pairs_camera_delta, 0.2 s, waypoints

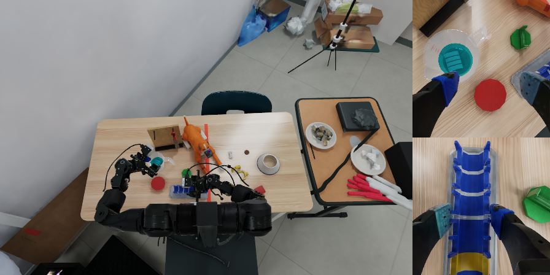R -97 265 1241, -66 32 68, 2 -90 44, 38. L -252 125 1180, 44 1 90, 78 48 -39, 62. Camera 1276, -1 -46 -89

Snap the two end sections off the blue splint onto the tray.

R: position x=+8 y=-5 z=-21 rotation rx=+0.4 ry=-0.1 rz=-2.1 grip=-38 | L: position x=+16 y=+14 z=-5 rotation rx=+2.1 ry=+3.5 rz=+3.0
